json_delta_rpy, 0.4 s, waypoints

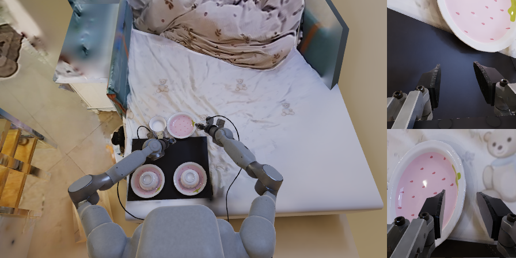R 697 -93 71, 55 43 -71, -1 -86 -52, 38. L 573 76 86, 41 -30 -86, 30 -85 43, 37. Camera 60 -20 1367, 43 -3 -90, -4 -100 1

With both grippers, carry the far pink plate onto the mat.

{"right": {"position": {"x": 3.5, "y": 2.3, "z": -4.5}, "grip": 0.37}, "left": {"position": {"x": 81.8, "y": 38.6, "z": -16.4}, "rotation": {"roll": -7.7, "pitch": 1.2, "yaw": 9.9}, "grip": 0.36}}
